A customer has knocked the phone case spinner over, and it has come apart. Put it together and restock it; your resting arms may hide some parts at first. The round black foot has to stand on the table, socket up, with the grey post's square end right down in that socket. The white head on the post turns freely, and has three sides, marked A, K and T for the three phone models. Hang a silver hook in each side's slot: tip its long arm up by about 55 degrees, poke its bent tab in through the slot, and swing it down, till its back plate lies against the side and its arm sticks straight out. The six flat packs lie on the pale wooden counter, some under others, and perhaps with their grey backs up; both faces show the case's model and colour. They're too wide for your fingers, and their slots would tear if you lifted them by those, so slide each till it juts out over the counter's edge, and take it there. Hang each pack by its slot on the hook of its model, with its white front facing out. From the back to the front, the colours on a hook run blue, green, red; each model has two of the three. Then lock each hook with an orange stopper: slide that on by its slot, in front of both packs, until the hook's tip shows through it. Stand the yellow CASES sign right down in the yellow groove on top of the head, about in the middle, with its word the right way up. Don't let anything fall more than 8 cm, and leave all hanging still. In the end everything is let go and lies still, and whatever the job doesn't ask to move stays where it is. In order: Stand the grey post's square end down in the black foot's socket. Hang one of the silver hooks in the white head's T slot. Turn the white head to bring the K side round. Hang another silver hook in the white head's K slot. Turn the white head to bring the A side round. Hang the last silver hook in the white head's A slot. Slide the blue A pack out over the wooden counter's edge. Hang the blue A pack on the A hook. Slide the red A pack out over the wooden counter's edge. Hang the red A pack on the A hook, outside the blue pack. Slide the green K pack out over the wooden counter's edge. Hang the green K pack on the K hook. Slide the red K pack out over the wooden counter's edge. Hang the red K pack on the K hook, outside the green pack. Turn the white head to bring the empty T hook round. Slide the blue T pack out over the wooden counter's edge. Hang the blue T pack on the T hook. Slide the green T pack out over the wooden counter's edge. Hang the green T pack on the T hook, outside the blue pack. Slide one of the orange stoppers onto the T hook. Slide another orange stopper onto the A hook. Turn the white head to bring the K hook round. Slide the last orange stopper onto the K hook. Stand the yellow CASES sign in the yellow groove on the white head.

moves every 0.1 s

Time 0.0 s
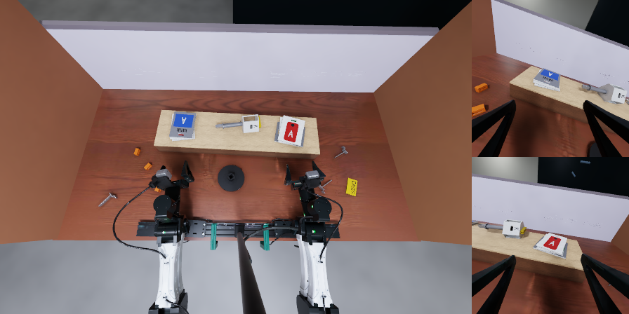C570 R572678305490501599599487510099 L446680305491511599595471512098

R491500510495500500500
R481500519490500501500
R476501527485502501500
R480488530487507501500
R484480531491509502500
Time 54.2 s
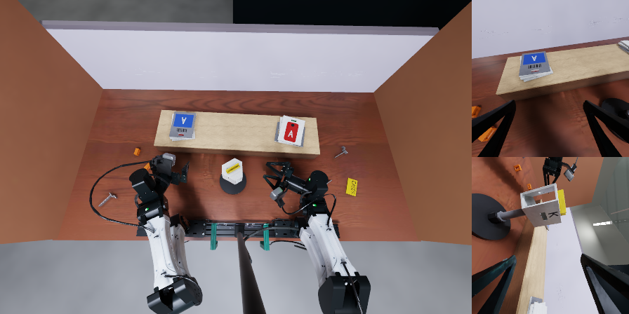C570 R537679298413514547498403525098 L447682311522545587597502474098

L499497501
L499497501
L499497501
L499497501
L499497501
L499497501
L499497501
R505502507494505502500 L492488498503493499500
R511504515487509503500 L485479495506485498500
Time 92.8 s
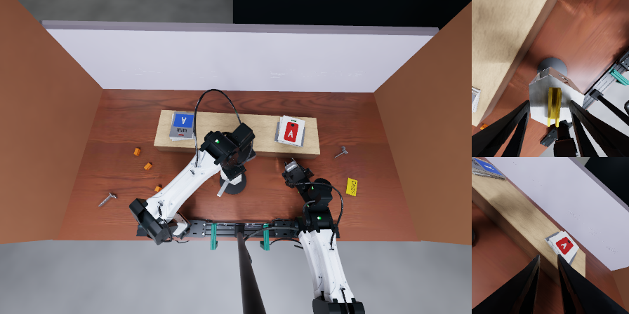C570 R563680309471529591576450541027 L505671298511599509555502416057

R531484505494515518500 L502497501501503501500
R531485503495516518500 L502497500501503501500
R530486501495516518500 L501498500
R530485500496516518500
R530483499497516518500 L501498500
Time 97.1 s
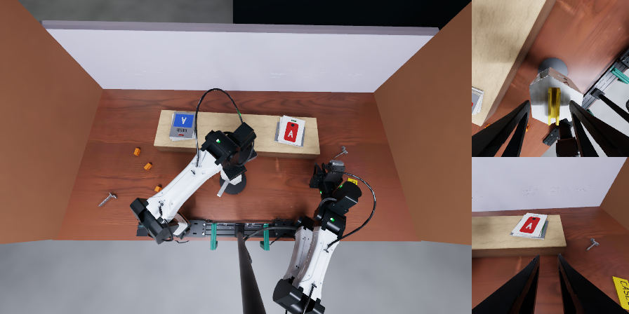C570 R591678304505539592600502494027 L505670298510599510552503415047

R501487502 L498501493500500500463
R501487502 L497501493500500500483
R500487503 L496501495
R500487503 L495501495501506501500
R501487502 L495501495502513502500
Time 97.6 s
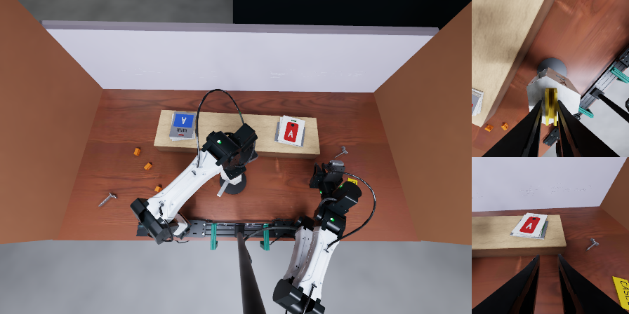C570 R591678304505539592600502494027 L506670297510599509550503413020

R501487502 L495501496503527503500
R500487503 L495501496504538504500
R501487503 L495501496505547505500
R501487502 L495501496506553506500
R501487503 L495501496506556506500
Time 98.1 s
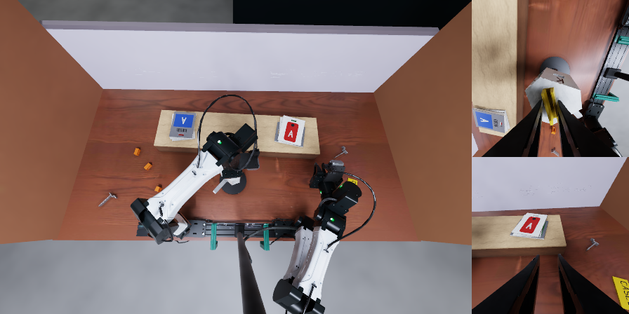C570 R591678304505539592600502494027 L506670297510599509505509401020

R500487503 L495501496507558507500
R500487503 L495501497506556506500
R501487502 L495501497506553506500
R501487502 L495501497505546505500
R500487503 L495501497505540505500
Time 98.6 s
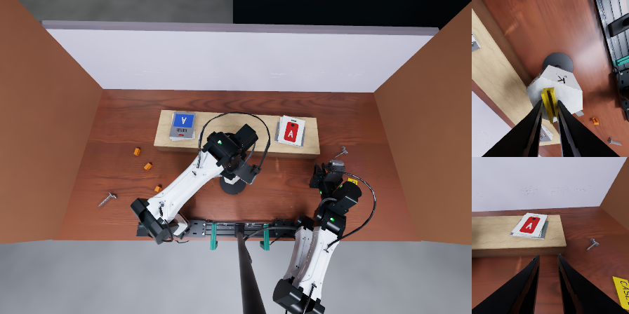C570 R591678304505539592600502494027 L506670297510599509445513417020

R500487503 L495501497504532504500
R501487502 L495501497503526503500
R501487502 L495501497502513502500
R500487503 L495501497501502501500
R501487503 L495497497501495498500
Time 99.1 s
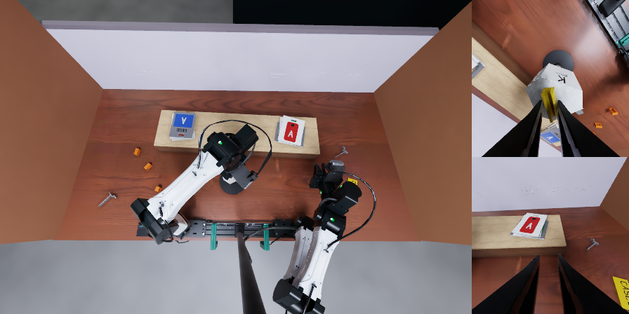C570 R591678304505539592600502494027 L506670297510599509429514431020

R501487502 L495493497502491496500
R500487503 L495484497505492493500
R500487503 L495477497508494490500
R501487502 L496475498509496490500
R501487502 L496477498508498491500
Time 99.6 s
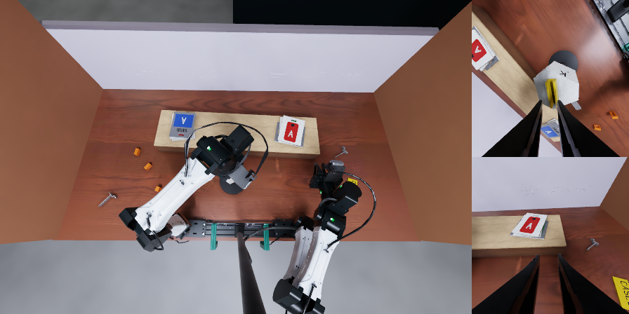C570 R591678304505539592600502494027 L505663296518597518435525428020

R500487503 L497486499505498494500
R500487503 L499492500503498496500
R501487502 L499495501502499497500
R501487502 L499496501502499497500
R500487503 L499496501502499497500
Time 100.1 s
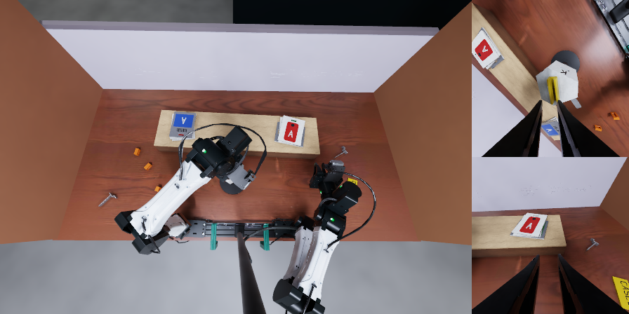C570 R591678304505539592600502494027 L505661296520596520436528429020

R500487503 L499496500502499497500
R501487502 L498496500502499497500
R501487502 L498496500502499497500
R500487503 L498497500502499498500
R500487503 L498497500
R501487502 L498497500
R501487502 L498497500
R500487503 L498497500
R500487503 L498497499
R501487502 L498498499
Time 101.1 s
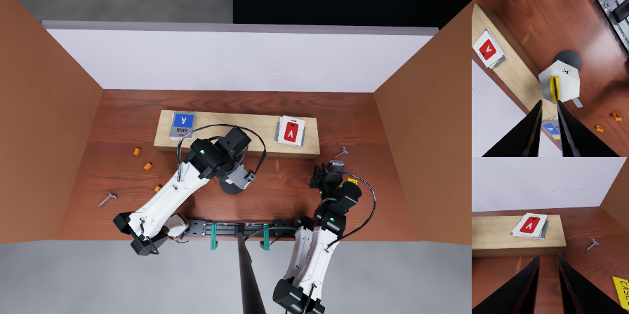C570 R591678304505539592600502494027 L505660296521595522436530429020

R501487502 L498500499
R500487503 L499502500
R500487503 L499503500
R501487502 L499503500
R501487502 L499503500
R500487503 L499503499
R500487503 L499503499
R501487502 L498503499
R501487502 L498503499
R500487503 L498503499
R506488506499502501517 L494503502499495498500
R512488509497505504517 L491504505499491495500
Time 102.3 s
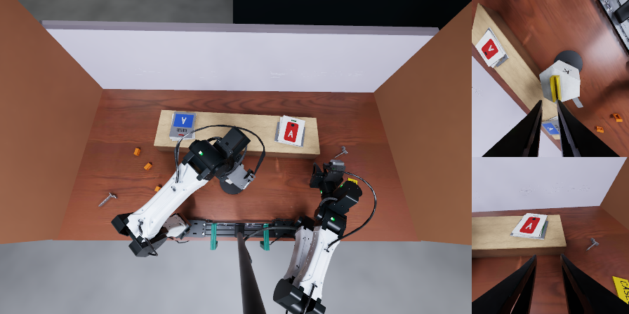C570 R592678305505540592600503493040 L504660297523595523438532428020

R521490513493510507508 L486503508499485492500
R527492515491513509500 L483503509498481490500
R532495517489516510500 L481503509497479488500
R534496518489518509500 L482504509497479487500
R536499518489519509500 L482505508497479486500
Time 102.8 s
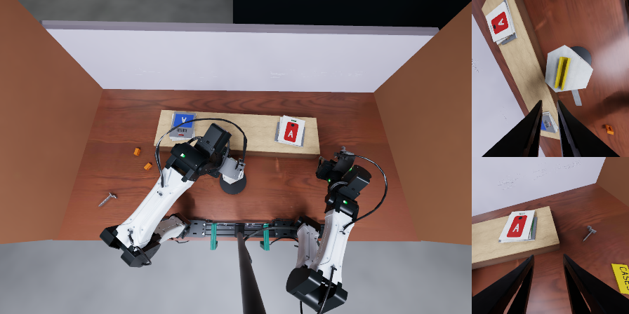C570 R601680311511556582596516476044 L496660302528590532464541416020

R538500519489520508500 L482505507496479486500
R538504520489521507500 L481505506496478486500
R539506520489521506500 L482506506497479486500
R539509519488521505500 L482506505497479485500
R539511520489521505500 L482506504497479485500
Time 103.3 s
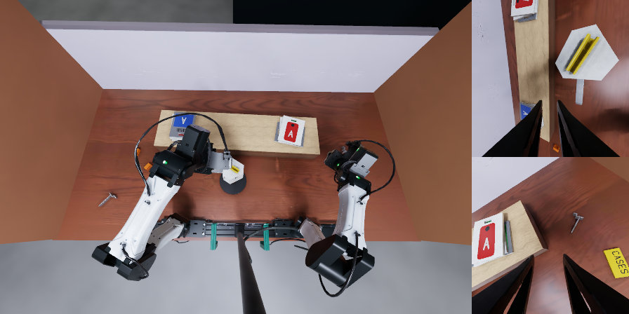C570 R614687317521574564584520449044 L487661307532585542498545411020

R538515520489521504500 L482506504498479485500
R537518519488520503500 L482507504498480485500
R528510514492515501500 L488506501497486488500
R527511514493515499500 L489506501497487489500
R529515515492515499500 L488507502498486488500
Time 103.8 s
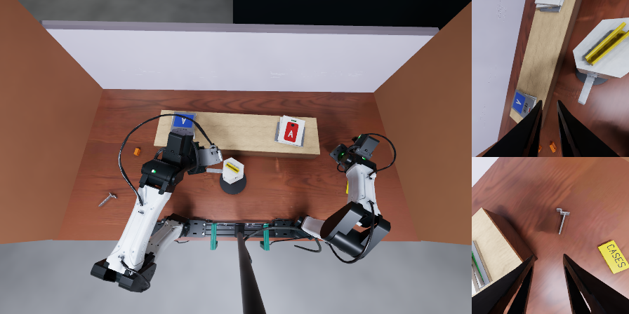C570 R625696322528584546569516429044 L480663309533579552526545415020

R525515515492513499500 L489506501499488489500
R525520513491513499500 L488506500499487488500
R526521514490514498500 L487506501499486488500
R524519514492513498500 L488507501498488489500
R522521511492512497500 L486508501499487488500
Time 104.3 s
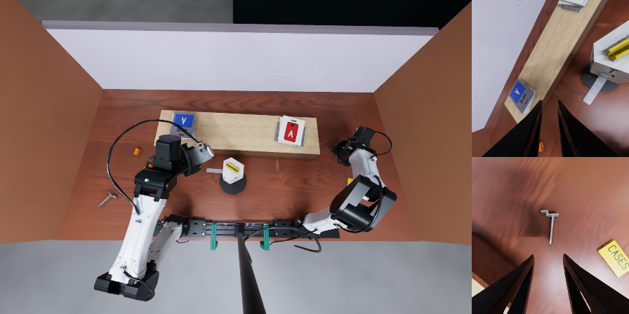C570 R633707326532590529556507417044 L473664311532573560547543423020

R522520511492512497500 L483508502500485486500
R518512510494508496500 L480509500501482484500
R511505508497505496500 L480509499501482483500
R507498506499502496500 L480511498501482482500
R506495508500501497500 L480511499502482482500
